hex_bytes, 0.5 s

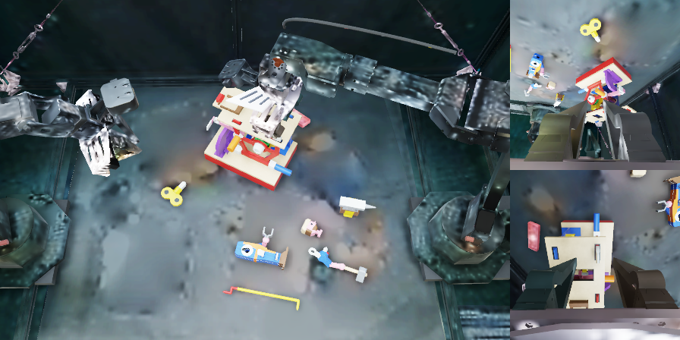R 53 757 483, 0 100 0, -46 0 -89, 45. L -213 726 419, 58 79 21, -36 2 93, 18. Camera 961, 1 89 45, 100 -1 0

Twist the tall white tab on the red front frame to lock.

7FD8077FE800800800313800800800800800800AFA
